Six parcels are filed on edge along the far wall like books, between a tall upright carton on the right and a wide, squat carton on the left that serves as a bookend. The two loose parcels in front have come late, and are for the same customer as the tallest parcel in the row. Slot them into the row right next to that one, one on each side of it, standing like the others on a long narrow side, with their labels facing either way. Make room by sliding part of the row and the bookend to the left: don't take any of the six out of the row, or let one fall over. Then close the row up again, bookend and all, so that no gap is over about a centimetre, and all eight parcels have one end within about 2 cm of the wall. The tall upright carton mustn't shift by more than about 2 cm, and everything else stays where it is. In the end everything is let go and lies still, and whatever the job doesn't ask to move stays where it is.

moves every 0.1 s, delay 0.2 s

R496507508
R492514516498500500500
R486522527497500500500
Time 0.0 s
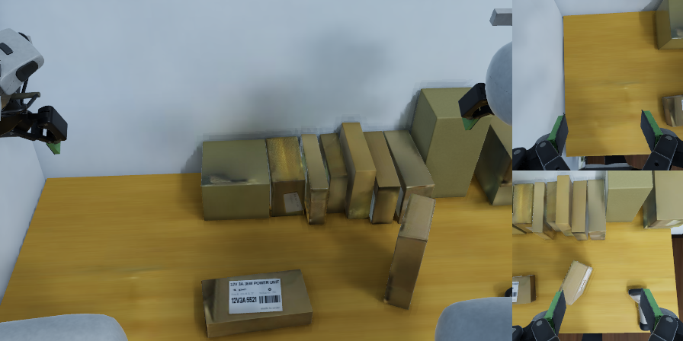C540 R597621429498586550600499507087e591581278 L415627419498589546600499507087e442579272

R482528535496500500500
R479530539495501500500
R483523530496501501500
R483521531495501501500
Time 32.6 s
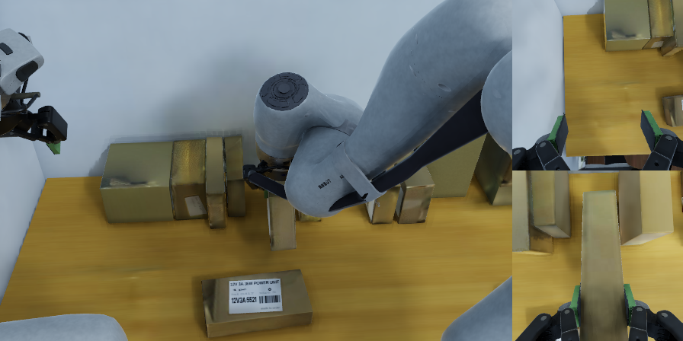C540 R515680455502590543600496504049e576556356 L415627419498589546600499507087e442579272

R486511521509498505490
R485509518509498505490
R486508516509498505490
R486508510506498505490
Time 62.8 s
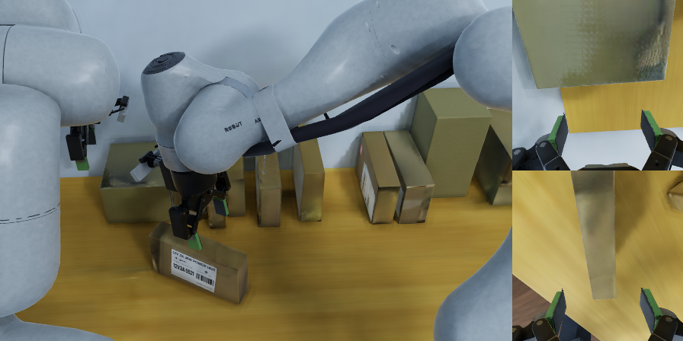C540 R481682427514599495547498588087e576571389 L410688491500600500504500400087e436573385

L501499497
R502498500 L501499498
R502497500 L501499498
R502497500 L501499498
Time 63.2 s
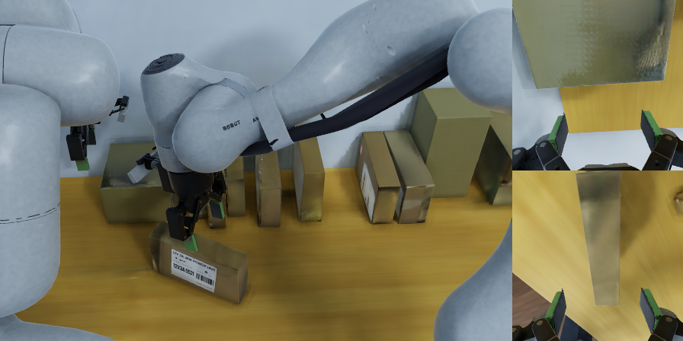C540 R480683427512599493547501588087e575573392 L410688491500600499505499400087e436573385

R502497500 L500499498
R502498500
R502498500
R502498500
R503498500
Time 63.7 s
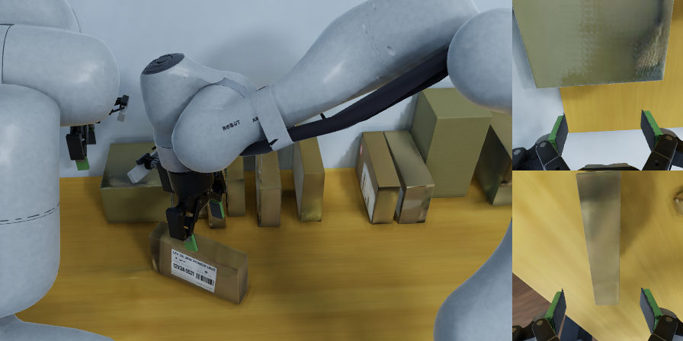C540 R480683427512599493547501588087e575573392 L410688490500600499505499400087e436573385

R503498500
R502498500
R502499499
R502500498
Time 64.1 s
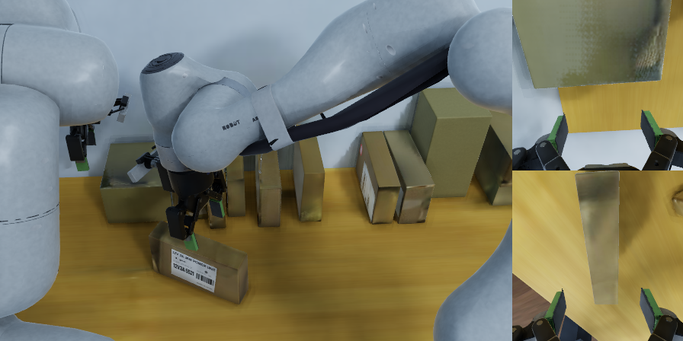C540 R480683427513599493547500588087e575573391 L410688490500600499505499400087e436573384

R501501498
R501502498
R501501498
hold
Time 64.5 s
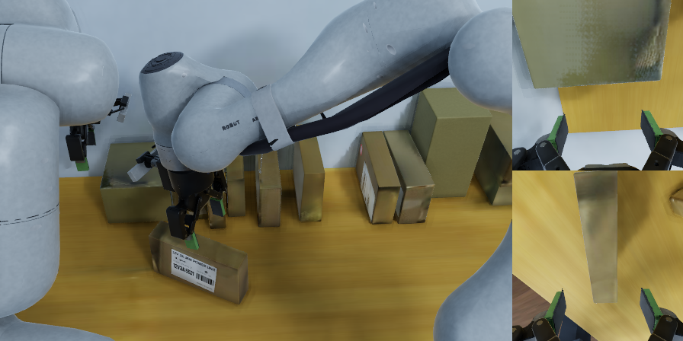C540 R480682427513599494547499588087e575572391 L410688490500600499505499400087e436573384

hold
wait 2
R497505503502500506500
R494509505505499512500
R493516507507497516500
